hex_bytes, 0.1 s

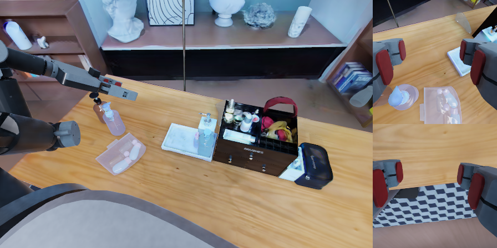R 539 509 24, 0 100 -2, 87 -1 -49, 106. L -262 513 587, 56 70 45, 69 -10 -72, 106. Base. Head 27 52. Camera 790, -1 79 62, 100 1 0

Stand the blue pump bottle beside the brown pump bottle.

80080080080080080005987689E8947DE7BF833002800800800800800
